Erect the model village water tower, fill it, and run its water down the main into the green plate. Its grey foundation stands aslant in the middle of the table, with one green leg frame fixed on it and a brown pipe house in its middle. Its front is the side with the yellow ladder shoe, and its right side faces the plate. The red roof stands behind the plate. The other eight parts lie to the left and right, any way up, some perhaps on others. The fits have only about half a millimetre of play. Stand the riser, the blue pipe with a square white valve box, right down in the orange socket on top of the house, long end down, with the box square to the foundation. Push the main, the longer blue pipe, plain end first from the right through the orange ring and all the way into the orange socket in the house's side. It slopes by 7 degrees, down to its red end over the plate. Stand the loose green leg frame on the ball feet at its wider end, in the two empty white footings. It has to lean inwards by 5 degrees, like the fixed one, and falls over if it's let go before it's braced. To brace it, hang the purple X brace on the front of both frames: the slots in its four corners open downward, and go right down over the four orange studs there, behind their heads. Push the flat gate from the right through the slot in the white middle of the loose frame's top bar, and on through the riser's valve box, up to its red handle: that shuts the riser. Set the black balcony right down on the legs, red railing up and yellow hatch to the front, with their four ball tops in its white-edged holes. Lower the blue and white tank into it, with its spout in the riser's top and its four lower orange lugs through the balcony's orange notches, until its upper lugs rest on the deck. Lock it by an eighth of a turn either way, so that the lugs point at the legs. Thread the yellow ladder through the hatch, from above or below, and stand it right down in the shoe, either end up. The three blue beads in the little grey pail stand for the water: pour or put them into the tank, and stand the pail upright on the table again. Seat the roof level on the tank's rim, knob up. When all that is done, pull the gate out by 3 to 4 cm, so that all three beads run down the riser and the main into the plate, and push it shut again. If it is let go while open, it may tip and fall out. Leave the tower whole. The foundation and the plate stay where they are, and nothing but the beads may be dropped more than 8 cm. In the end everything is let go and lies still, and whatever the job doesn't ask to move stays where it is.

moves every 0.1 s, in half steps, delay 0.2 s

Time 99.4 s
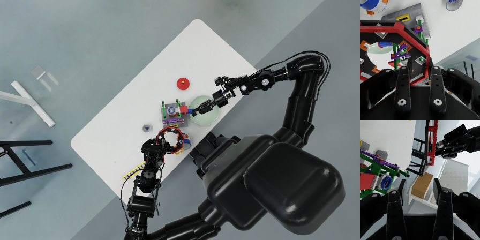C584 R513720273415526454491407465044e618672316 L476728250506579562598507482029e460669151

R470504441495494509500 L499488508
R473504467 L498494504
R478502478
R487500491
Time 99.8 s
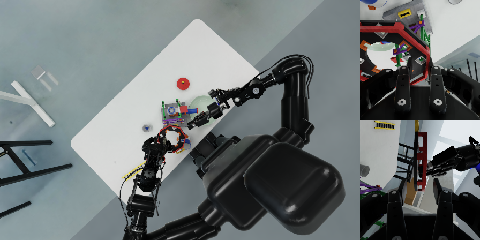C584 R508721261416518450499405468044e611679317 L476727251507578562598507481029e460667152

R495498494
hold
hold
R493502491498500500500
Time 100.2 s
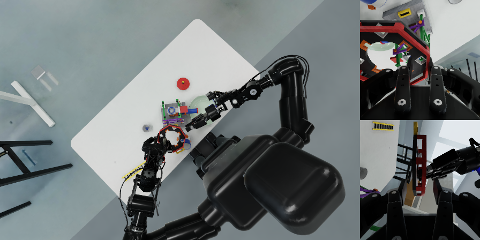C584 R507721260415518450499405468044e608680317 L476727251507578562598507481029e460667152

R488508483498502500500
R484510481
R482506484
R485502489
R487502493
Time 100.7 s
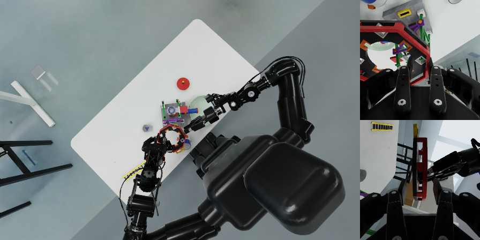C584 R504722257415518450498405469044e605682317 L476727251507578562598507481029e460667152

R487502493
R485502493
R487502493
R489502493
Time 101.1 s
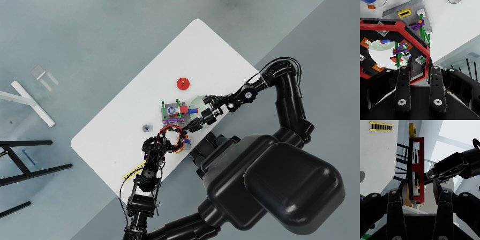C584 R501723256415518450498405469044e602683316 L476727251507578562598507481028e460667152

R489502493
R494500497500500500460
R496500500500500500460
R498496500498500502468
